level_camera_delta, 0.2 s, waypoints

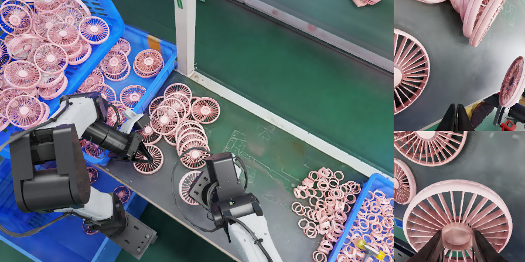R 3 782 158, -38 87 32, 73 50 -47, 26. L -132 789 242, 69 69 -22, 67 -72 -19, 3. Camera 868, 0 93 38, 100 0 0

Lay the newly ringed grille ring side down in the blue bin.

R520454514528514537494 L524471498499494492540
